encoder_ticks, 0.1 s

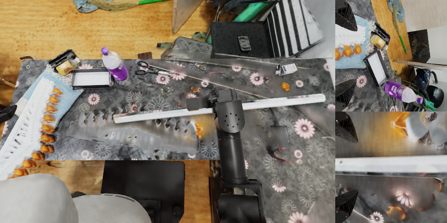R joints -10 -27 5 -93 71 -2 87, 443 -382 48, 16 -15 -98, 98 15 14, 92. L joints 12 15 45 -131 -17 54 -81, 382 437 254, 75 -34 -57, -40 -92 1, 92. Camera 194 -162 854, 26 1 -96, 4 -100 0
1939,1741,2106,990,2860,2022,3041,92,2179,2219,2560,556,1857,2659,1130,92

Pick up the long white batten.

1936,1743,2113,1005,2864,2023,3028,92,2179,2219,2560,556,1857,2659,1130,92
